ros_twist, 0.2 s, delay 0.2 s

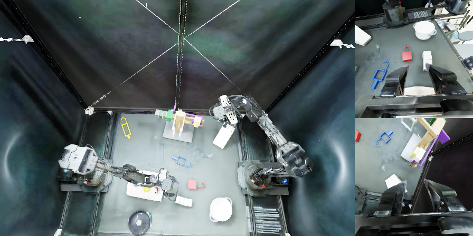R 284 -214 265, 8 46 -88, 89 37 27, 48. L -78 -9 104, -12 -82 -56, -99 16 -2, 48. Camera -205 21 1227, 44 -2 -90, 1 -100 3

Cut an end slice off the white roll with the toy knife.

right_twist: {linear: {x: 0.033, y: -0.134, z: -0.059}, angular: {x: -0.11, y: 0.12, z: 0.45}}
right_gripper: {position: 0.048}
left_twist: {linear: {x: -0.071, y: -0.019, z: -0.054}, angular: {x: -0.10, y: 0.07, z: -0.09}}
left_gripper: {position: 0.048}
